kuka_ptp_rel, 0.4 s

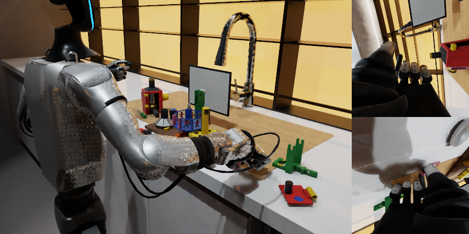R joints -14 -49 6 18 -15 -5 28, 343 -242 9, 10 59 -80, -98 18 1, 12, tips -4 -82 140, -3 -110 140, 3 -82 91, 19 -84 92, 32 -91 85. L joints 9 41 15 -18 -29 -7 10, 317 246 205, 61 -71 34, 69 69 21, 24, tips -2 83 137, -2 122 139, 6 89 85, 19 95 84, 32 100 78. Camera -221 -670 378, 60 73 -33, 77 -64 0

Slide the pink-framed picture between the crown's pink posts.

R: PTP_REL {A1 1.14, A2 -3.80, A3 -2.74, A4 -9.70, A5 1.52, A6 5.23, A7 4.12}
R: GRIP(0.0)
L: GRIP(27.4)
